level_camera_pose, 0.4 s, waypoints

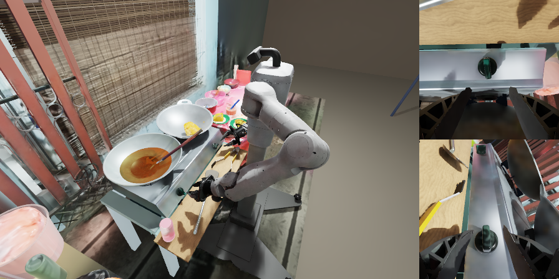R 92 808 975, -84 31 -44, -47 -82 33, 45. L -86 774 576, -72 58 38, -47 -1 -88, 56. Camera 1103, 0 62 78, 100 0 0
R523702494416531456453418533045 L478694394428558538453499412056

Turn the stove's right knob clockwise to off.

R526698495416530455453418534056 L479694394427557538454499411056
